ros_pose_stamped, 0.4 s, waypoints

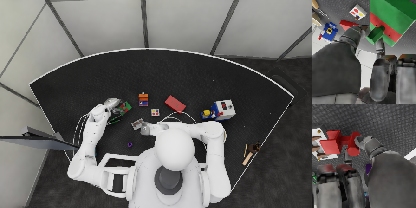R 324 141 68, 22 -3 -98, -34 -94 -5, 18, tips -49 -83 194, -47 -109 194, -28 -79 95, -8 -80 88, 11 -86 81. L 472 312 163, 4 -50 -87, 100 9 0, 16, tips -46 86 188, -46 113 190, -26 85 90, -5 87 85, 13 92 75. Camera 33 53 1293, 40 2 -92, 6 -100 0
right_pose: {position: {x: 0.3237, y: 0.1411, z: 0.0683}, orientation: {x: -0.979, y: 0.173, z: -0.109, w: 0.004}}
right_gripper: {position: 0.0183}
right_thumb: {thumb_x: -0.0487, thumb_y: -0.0835, thumb_z: 0.1938}
right_index: {index_x: -0.0473, index_y: -0.1094, index_z: 0.1943}
right_middle: {middle_x: -0.0281, middle_y: -0.0788, middle_z: 0.0947}
right_ring: {ring_x: -0.0076, ring_y: -0.0805, ring_z: 0.0884}
right_little: {little_x: 0.0113, little_y: -0.0864, little_z: 0.0809}
left_pose: {position: {x: 0.4721, y: 0.3122, z: 0.1633}, orientation: {x: 0.652, y: 0.712, z: -0.177, w: 0.189}}
left_gripper: {position: 0.0164}
left_thumb: {thumb_x: -0.0461, thumb_y: 0.0862, thumb_z: 0.1879}
left_index: {index_x: -0.0463, index_y: 0.1132, index_z: 0.1897}
left_middle: {middle_x: -0.0265, middle_y: 0.0846, middle_z: 0.0904}
left_ring: {ring_x: -0.0050, ring_y: 0.0872, ring_z: 0.0846}
left_little: {little_x: 0.0127, little_y: 0.0921, little_z: 0.0751}

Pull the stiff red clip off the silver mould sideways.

right_pose: {position: {x: 0.3736, y: 0.0130, z: 0.0634}, orientation: {x: -0.900, y: 0.423, z: -0.102, w: -0.025}}
right_gripper: {position: 0.0005}
right_thumb: {thumb_x: -0.0488, thumb_y: -0.0832, thumb_z: 0.1939}
right_index: {index_x: -0.0473, index_y: -0.1095, index_z: 0.1943}
right_middle: {middle_x: -0.0281, middle_y: -0.0789, middle_z: 0.0946}
left_pose: {position: {x: 0.4722, y: 0.3121, z: 0.1632}, orientation: {x: 0.653, y: 0.712, z: -0.177, w: 0.189}}
left_gripper: {position: 0.0000}
left_thumb: {thumb_x: -0.0463, thumb_y: 0.0857, thumb_z: 0.1881}
left_index: {index_x: -0.0462, index_y: 0.1131, index_z: 0.1896}
